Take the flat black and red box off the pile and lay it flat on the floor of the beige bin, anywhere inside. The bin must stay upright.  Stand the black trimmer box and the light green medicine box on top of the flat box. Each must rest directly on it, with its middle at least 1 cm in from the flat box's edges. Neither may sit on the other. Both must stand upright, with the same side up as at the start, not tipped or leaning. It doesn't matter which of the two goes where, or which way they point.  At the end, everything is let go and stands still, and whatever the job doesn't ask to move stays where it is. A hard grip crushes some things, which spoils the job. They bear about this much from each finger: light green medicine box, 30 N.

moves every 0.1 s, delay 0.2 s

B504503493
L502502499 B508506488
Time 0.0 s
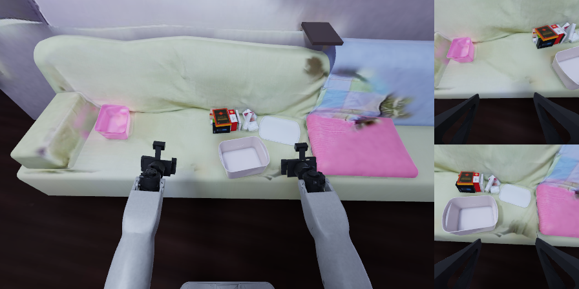C553 R583680364507560580599487501089e577651212 L440678363490561579598517500089e449651213 E500553

L503502499 B512508484
L503502500 B515511482
L502501500 B516511482
B516512483
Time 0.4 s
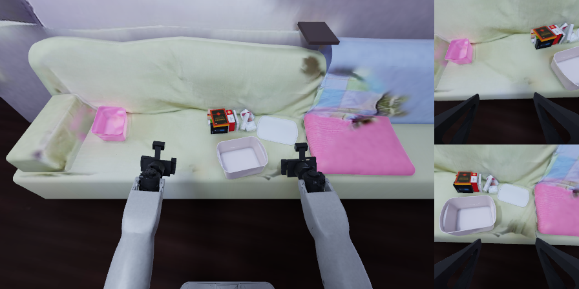C553 R583680364507560580599487501089e577651212 L439678363489561579598517500089e449651212 E500553

B516512483
B517512483
B517512482
B517512482
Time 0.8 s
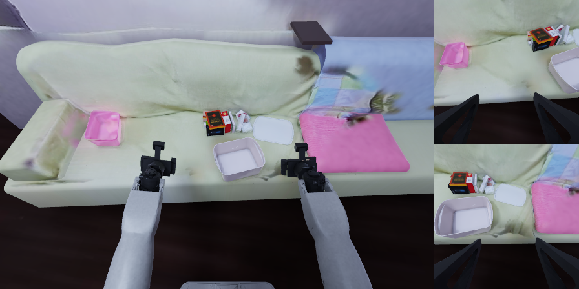C553 R583680364507560580599487501089e577651212 L439678363489561579598517500089e449651212 E500553

B517512482
B516511482
B516511482
B516511483
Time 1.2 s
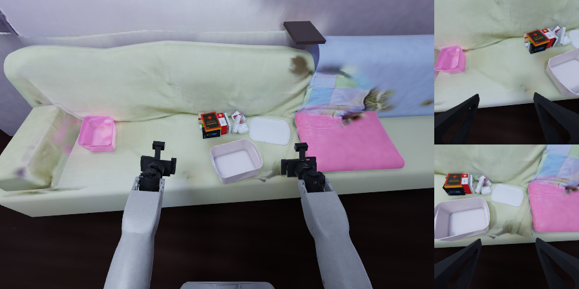C553 R583680364507560580599487501089e577651212 L439678363489561579598517500089e449651212 E500553

B516512483
B517512482
B517512482
B517512482
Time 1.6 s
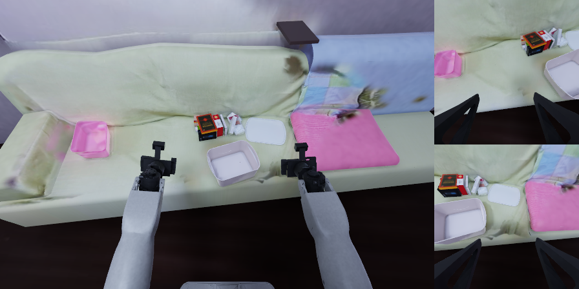C553 R583680364507560580599487501089e577651212 L439678363489561579598517500089e449651212 E500553

B516512482
B516512483
B516512483
B516512483
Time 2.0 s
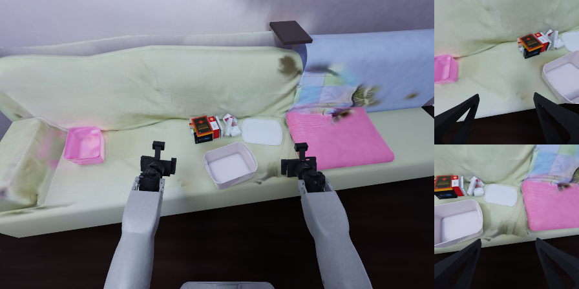C553 R583680364507560580599487501089e577651212 L439678363489561579598517500089e449651212 E500553

B516512482
B516512482
B517512482
B517512482
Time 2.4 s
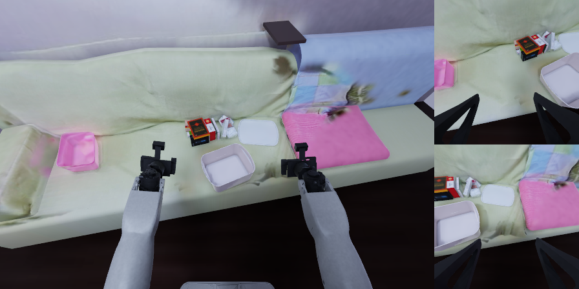C553 R583680364507560580599487501089e577651212 L439678363489561579598517500089e449651212 E500553

B517512482
B516512483
B516512483
B516511482
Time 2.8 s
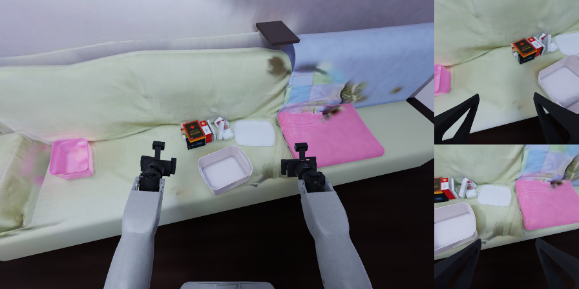C553 R583680364507560580599487501089e577651212 L439678363489561579598517500089e449651212 E500553

B516511482
B516512482
B516512482
B516512483
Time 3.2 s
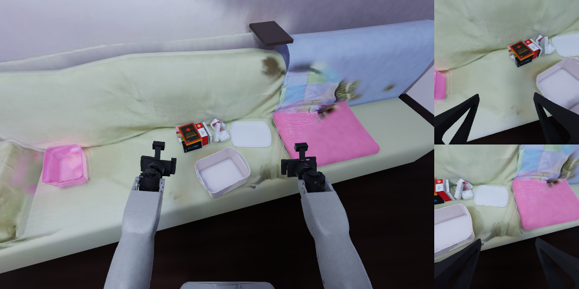C553 R583680364507560580599487501089e577651212 L439678363489561579598517500089e449651212 E500553

B516512483
B516512482
B516512482
B516512482
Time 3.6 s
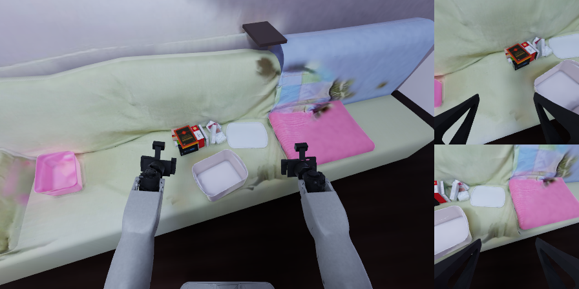C553 R583680364507560580599487501089e577651212 L439678363490561579598517500089e449651212 E500553

B516512482
B517512482
B516512483
B516512483
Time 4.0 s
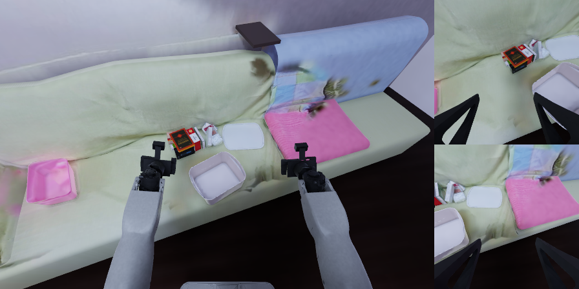C553 R583680364507560580599487501089e577651212 L439678363490561579598517500089e449651212 E500553

B516512483
B516512482
B516512482
B516512482
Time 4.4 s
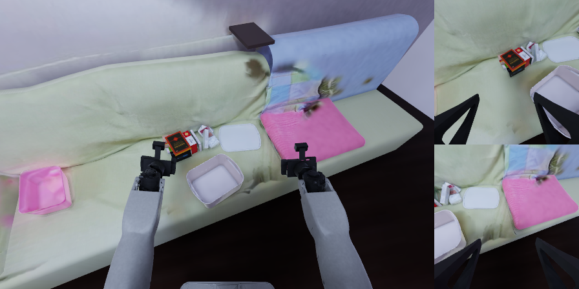C553 R583680364507560580599487501089e577651212 L439678363490561579598517500089e449651212 E500553

B516512482
B516512483
B516512483
B516512482
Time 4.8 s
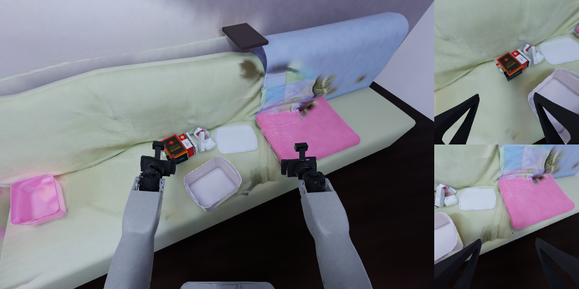C553 R583680364507560580599487501089e577651212 L439678363490561579598517500089e449651212 E500553

B516512482
B516512482
B516512482
B516512483
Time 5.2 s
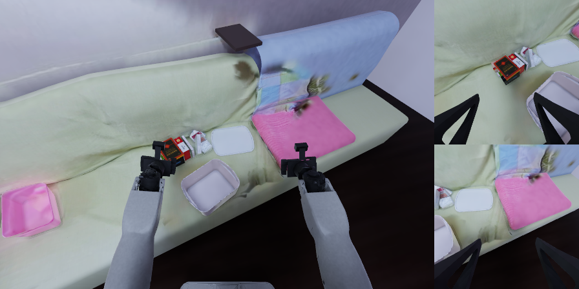C553 R583680364507560580599487501089e577651212 L439678363490561579598517500089e449651212 E500553

B516512483
B516512482
B516513482
B516513482
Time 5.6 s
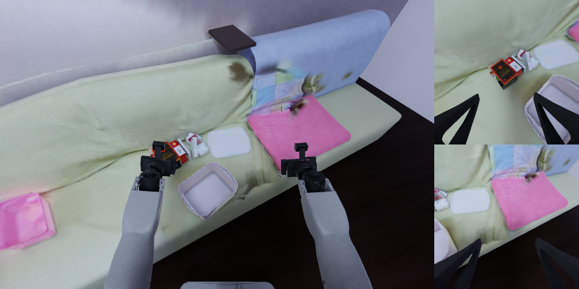C553 R583680364507560580599487501089e577651212 L439678363490561579598517500089e449651212 E500553

B516513482
B516512482
B516512483
B516512483
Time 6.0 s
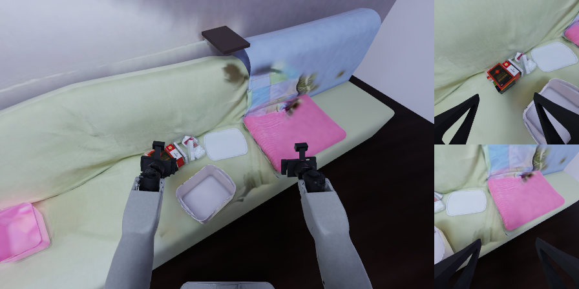C553 R583680364507560580599487501089e577651212 L439678363490561579598517500089e449651212 E500553

B516512483
B515512482
B515512482
B515512482
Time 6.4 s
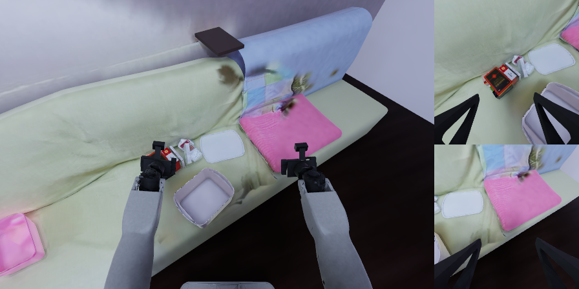C553 R583680364507560580599487501089e577651212 L439678363490561579598517500089e449651212 E500553

B516512482
B516512482
B516512483
B516512483
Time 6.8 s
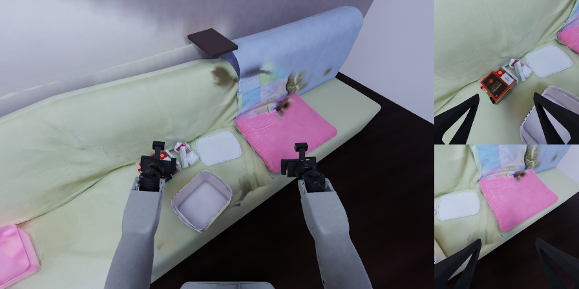C553 R583680364507560580599487501089e577651212 L439678363490561579598517500089e449651212 E500553

B516512483
B516512482
B516512482
B516512482
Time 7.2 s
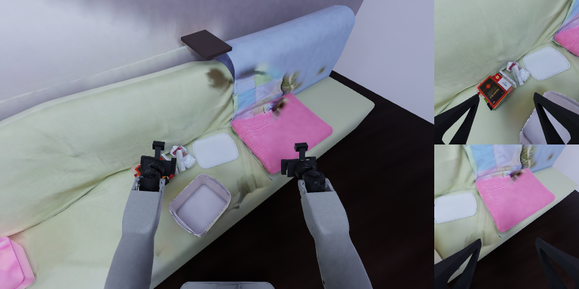C553 R583680364507560580599487501089e577651212 L439678363490561579598517500089e449651212 E500553

B516512482
B516511482
B516511482
B517511483
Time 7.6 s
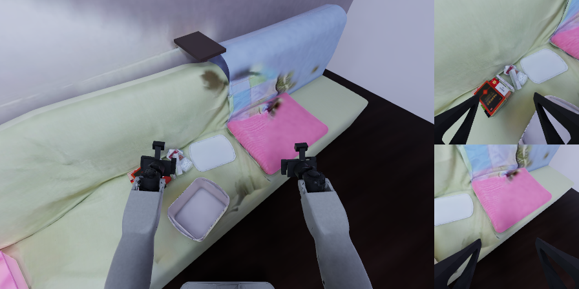C553 R583680364507560580599487501089e578651212 L439678363490561579598517500089e449651212 E500553

B517511483
B517511483
B517511482
B513508487
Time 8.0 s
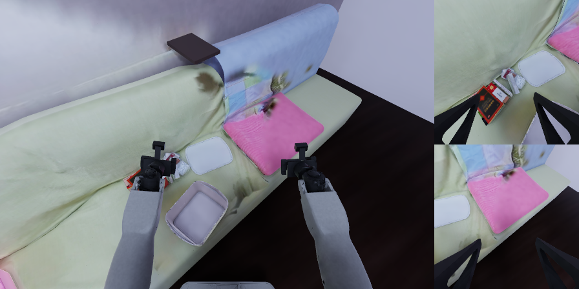C553 R583680364507560580599487501089e577651212 L439678363490561579598517500089e449651212 E500553

B509505493
B505502497
hold
hold
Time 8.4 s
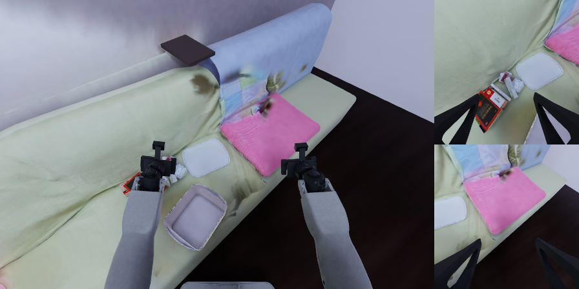C553 R583680364507560580599487501089e578651212 L439678363490561579598517500089e449651212 E500553

hold
L493501497500499494460
L486502494500499488460
L475504490501498480464
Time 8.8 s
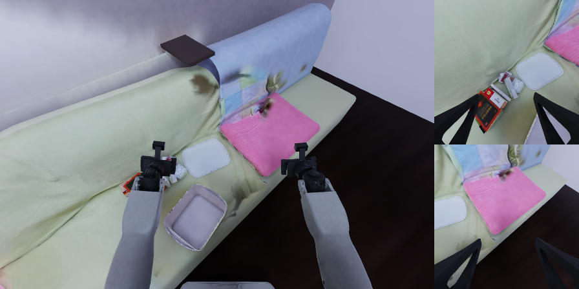C553 R583680364507560580599487501089e577651212 L440678363491561579599516500082e449651212 E500553

L469505487501497475484
L466506486501497474500
L469509486500497474500
L471509487500498474500
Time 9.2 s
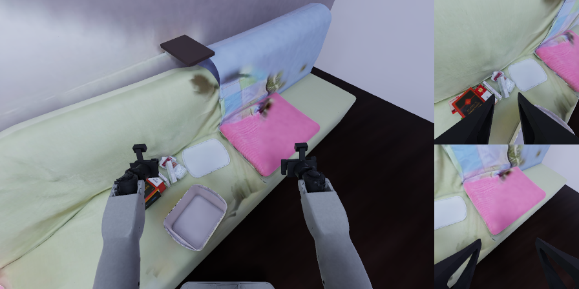C553 R583680364507560580599487501089e577651212 L429678360507559580599485502037e448651211 E500553

L470508487500498473500
L468507487500497474500
L467506488500497474500e481497503
L469504490500498474500e476496504
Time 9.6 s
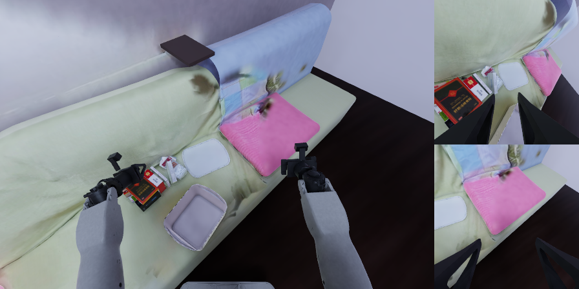C553 R583680364507560580599487501089e577651212 L418681354527551581586448504037e446651211 E500553

L464505489500498474500
L461505488500497475500
L466505489500497474500
L468505490500497473500e470493504
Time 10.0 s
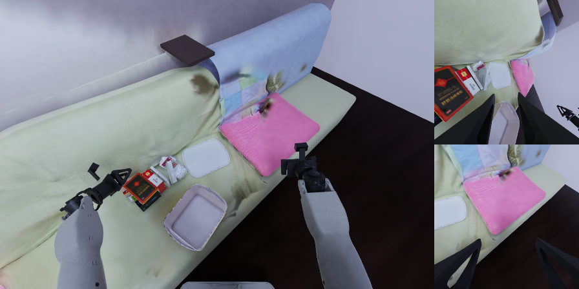C553 R583680364507560580599487501089e577651212 L405683349542537583559420506037e439649212 E500553

L467504490501497473500e452487494
L465504488500498477500
L460506485499498480500e444480491
L468507487498499485500e453481493
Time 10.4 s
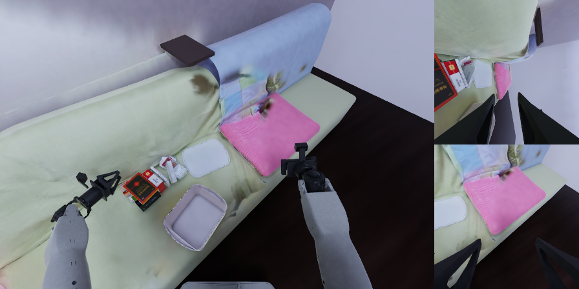C553 R583680364507560580599487501089e577651212 L397683347549518585528404504037e430647214 E500553

L476505490499499488500e461482496
L480501494500499492500
L486501496499499495500
L494501498
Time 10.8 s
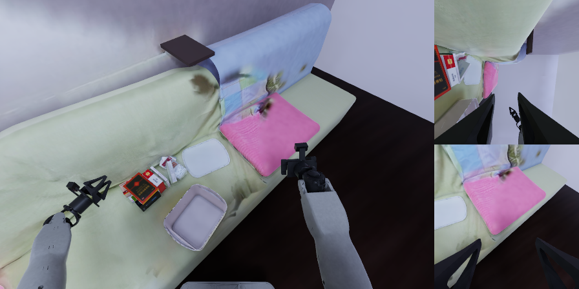C553 R583680364507560580599487501089e577651212 L386685343551505586502400505037e413640212 E500553

Le493496499
Le494497499
L497500500
L496499500
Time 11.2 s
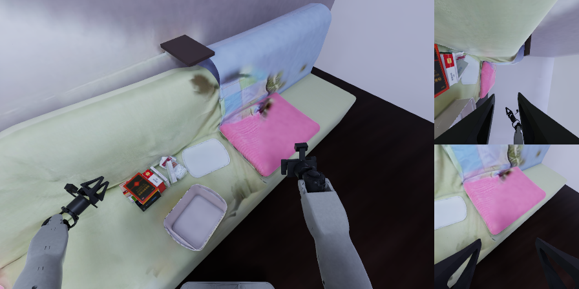C553 R583680364507560580599487501089e577651212 L384685342551503586497400505037e409639212 E500553

L497500500
hold
hold
hold
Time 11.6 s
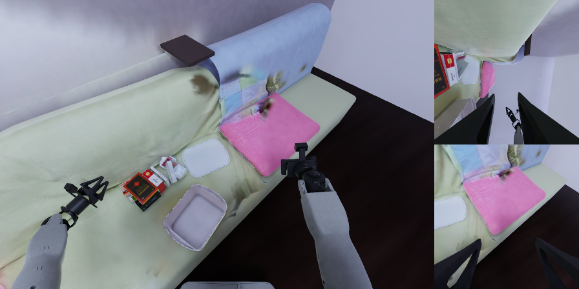C553 R583680364507560580599487501089e577652212 L383685342551503586497400505037e409639212 E500553

R500507500e500507500 L500507500e499506500
R500514500e500514500 L500514500e499513500
R500520500e500520500 L500520500e499520500
R500522500e500522500 L501523499e500522500
R500522500e500522500 L502524499e500523500
R500522500e500522500 L502523499e501523500
R500522500e500523500 L501523500e500523500
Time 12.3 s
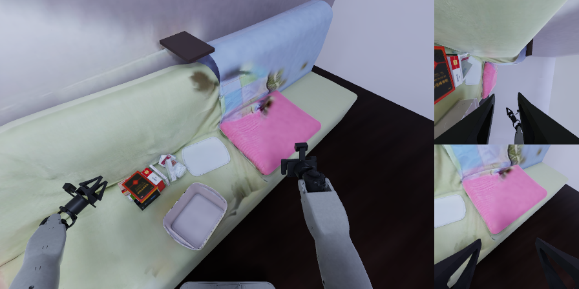C553 R583680364507560580599487501089e577651212 L383684342551503586498400505037e408638212 E500553

R500523500e500523500 L501523500e500523500
R500523500e500523500 L501523500e500523500
R500522500e500522500 L502523500e501523500
R500522500e500522500 L502523500e501523500
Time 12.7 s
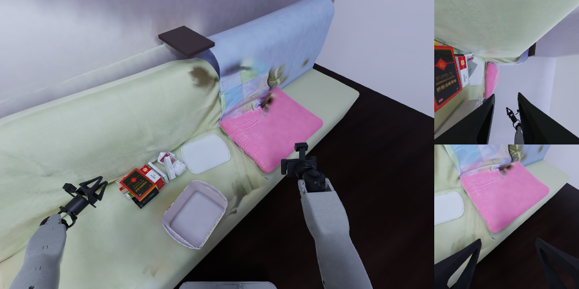C553 R583680364507560580599487501089e577651212 L383684342551504586498400505037e408638212 E500553

R500522500e500522500 L502523500e501522500
R500522500e500522500 L501523500e500522500
R500522500e500522500 L501523500e500522500
R500522500e500522500 L501522500e501523500
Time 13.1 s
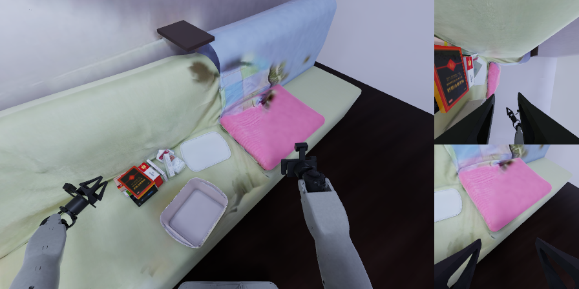C553 R583680364507560580599487501089e577651212 L383685342551504586498400505037e408638212 E500553

R500523500e500523500 L501522500e501523500
R500523500e500523500 L502522500e501523500
R500522500e500522500 L501522500e500523500
R500522500e500522500 L501522500e500522500
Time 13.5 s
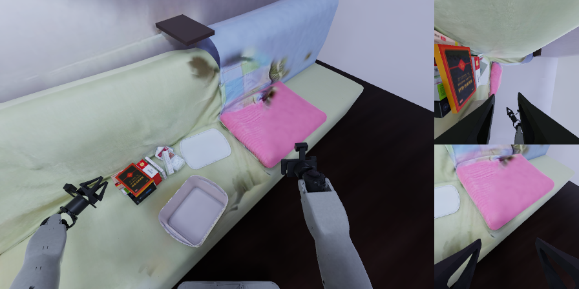C553 R583680364507560580599487501089e577651212 L383685342551504586498400506037e408638212 E500553

R500522500e500522500 L501522500e500522500
R500522500e500522500 L501522500e501523500
R500523500e500523500 L501522500e501523500
R500522500e500523500 L502522500e500523500
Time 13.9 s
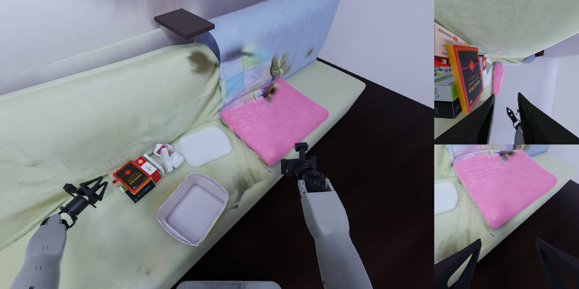C553 R583680364507560580599487501089e577651212 L383685342551504586498400506037e408638212 E500553

R500517500e500516500 L501515500e500517500
R500510500e500510500 L501510500e500511501
R500505500e500506500 L501505500e500506501
R500504500e500505500 L501504500e500505500
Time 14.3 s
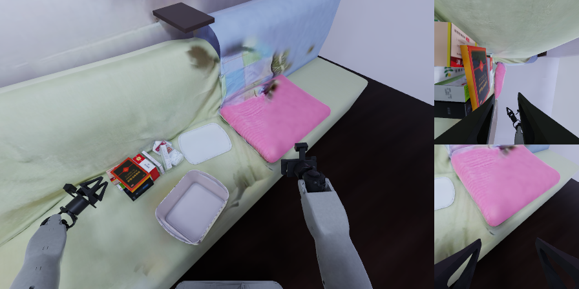C553 R583680364507560580599487501089e577651212 L383685342551504586498400506037e408638212 E500553

R500504500e500506500 L502503500e500506500
R500505500e500507500 L501503501e500507500
R500505500e500507500 L502504501e500507500
R500504500e500506500 L502503501e500506500
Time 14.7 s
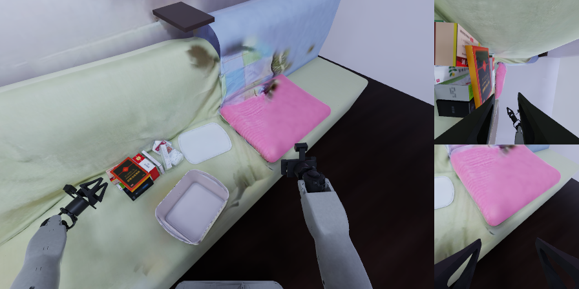C553 R583680364507560580599487501089e577651212 L383686341551504586498400506037e408638212 E500553

R500504500e500506500 L502503500e500506500
R500504500e500507500 L501503501e500507500
R500505500e500507500 L502504501e500507500
R500505500e500506500 L501503501e500506500
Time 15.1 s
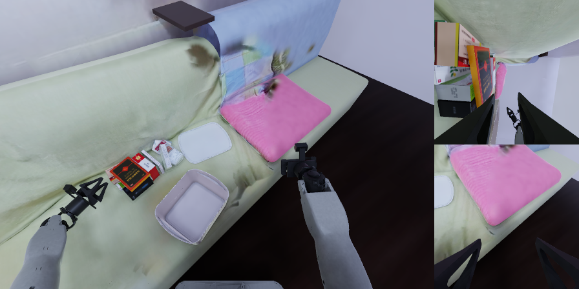C553 R583680364507560580599487501089e577651212 L383686341551504586498400506037e408638212 E500553

R500504500e501506500 L501503501e500506500
R500504500e501507500 L501503501e500507499
R500505500e500507500 L502504500e500507499
R500504500e500505500 L502502501e500505500
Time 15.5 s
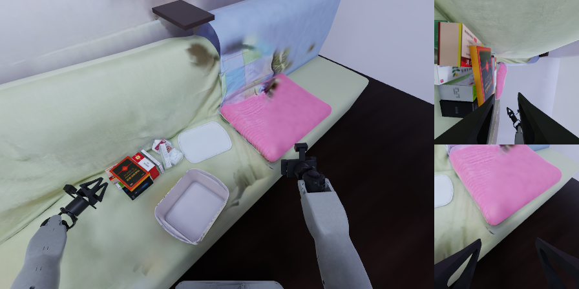C553 R583680364507560580599487501089e577651212 L383686341551504586498400506037e408638212 E500553

R500504500e500505500 L501503501e500505500
R501503500e500506500 L501503501e500506500
R500504500e500507500 L501504501e500507499
R500504500e500506500 L502503501e500506499
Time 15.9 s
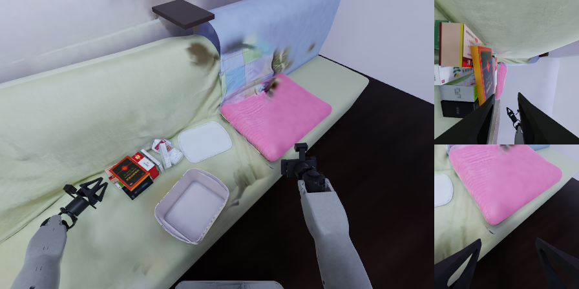C553 R583680364507560580599487501089e577651212 L383686341550504586498400506037e408638212 E500553

R500502500e500504500 L502500501e500504500
Re500503500 Le500503499
Re500503500 Le500503500
Re500503500 Le500502500
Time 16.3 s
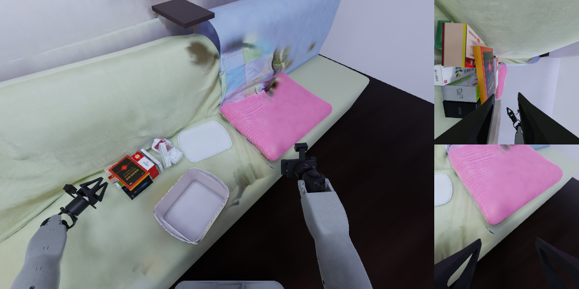C553 R583680364507560580599487501089e577651212 L383686341551504586498400506037e408638212 E500553

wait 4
L499515505
L498529510501500499500
L496532512e489492533
L494522515e489491535
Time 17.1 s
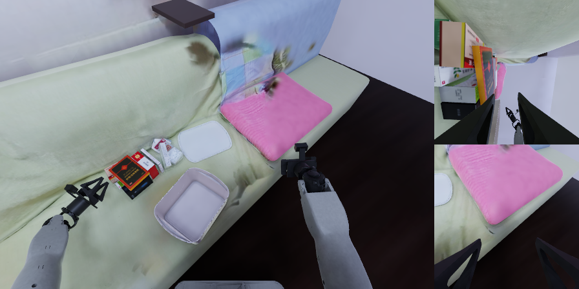C553 R583680364507560580599487501089e577651212 L383689342551502586497400505037e408638214 E500553

L490514515501500501500
L489511514
L499507515
L504503514
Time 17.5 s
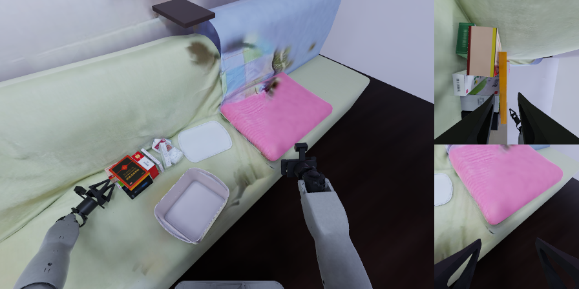C553 R583680364507560580599487501089e577651212 L383699346551502586496400505037e406635227 E500553

L506503511
L504504505
L503504504e495497504
L503503505e494496505
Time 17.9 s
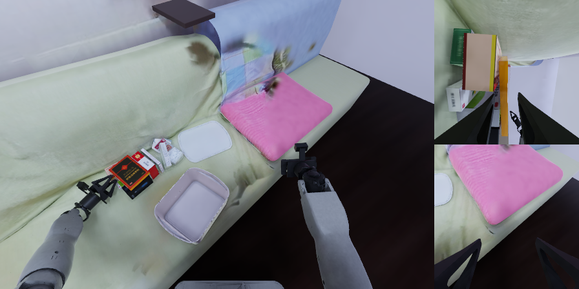C553 R583680364507560580599487501089e577651212 L384699351551502586496400504037e407634233 E500553

L500500507
L498498508
L501500508
L501502504
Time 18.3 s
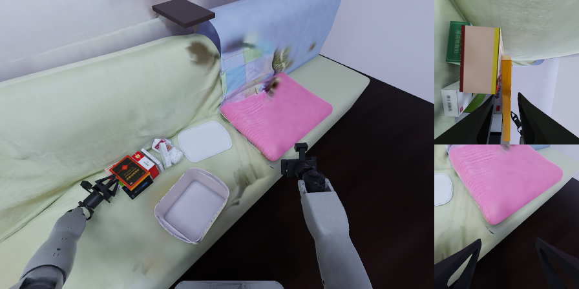C553 R583680364507560580599487501089e577651212 L386700353551502586496400504037e406634235 E500553

L501503501
L500504499
L500504499
L500503499
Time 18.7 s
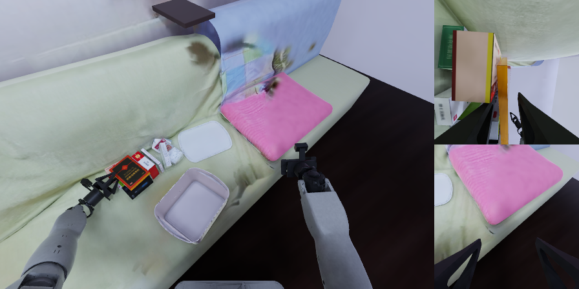C553 R583680364507560580599487501089e577651212 L386699355551501586496400504037e407633236 E500553

L500503500
L500503499
L500502500
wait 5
L500501500501500500463
L500501500501500500463
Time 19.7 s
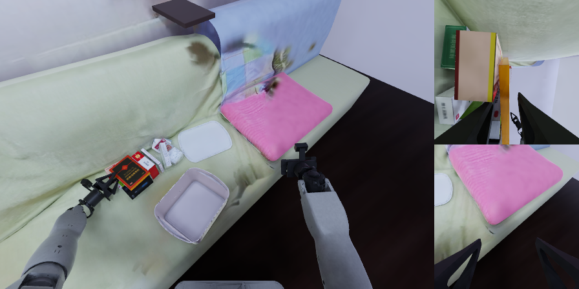C553 R583680364507560580599487501089e577651212 L386700355551502586496400504037e407633236 E500553

L500501500500500499478
L500500500500500499492
L500499501501500500492
L500500500500500500492
